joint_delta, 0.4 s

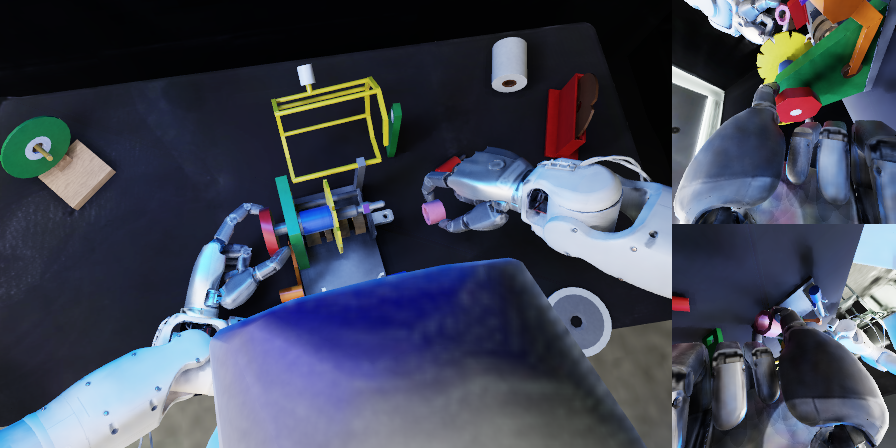R joints 68 -71 -2 113 -99 4 -4, 362 -155 96, -9 33 -94, -97 -25 0, 31, tips -48 -74 201, -46 -117 202, -26 -75 100, -5 -78 94, 13 -85 83. L joints 31 -62 7 108 -40 -48 31, 351 112 114, 39 -91 -13, 88 41 -24, 69, tips -52 59 199, -54 142 200, -25 76 99, -4 78 94, 15 84 84. Camera 175 37 814, 25 -3 -97, -13 -99 0

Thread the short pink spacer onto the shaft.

R524578527518554544384469t500500500i500500500 L457504550500470512481489i500500500
